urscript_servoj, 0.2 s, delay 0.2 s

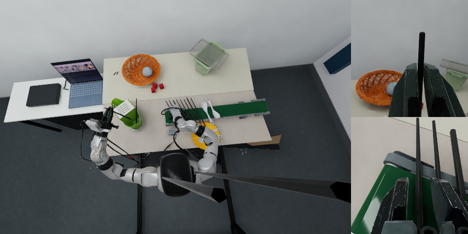R joints -61 -33 43 -5 89 43 -52, 371 -9 87, 71 28 -65, 36 -93 -1, 21. L joints -28 77 40 2 -83 49 -20, 324 279 367, 90 -39 19, -42 -90 15, 6. Camera 53 -4 987, 30 -2 -95, -12 -99 -1
servoj([-1.0586, -0.5807, 0.7474, -0.0889, 1.5570, 0.7472, -0.9009]) # right
rq_move(190) # right
servoj([-0.4851, 1.3503, 0.6916, 0.0281, -1.4532, 0.8486, -0.3543]) # left
rq_move(236) # left

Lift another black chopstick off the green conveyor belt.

servoj([-1.0509, -0.5637, 0.7755, -0.0449, 1.4936, 0.7150, -0.8340]) # right
rq_move(187) # right
rq_move(255) # left
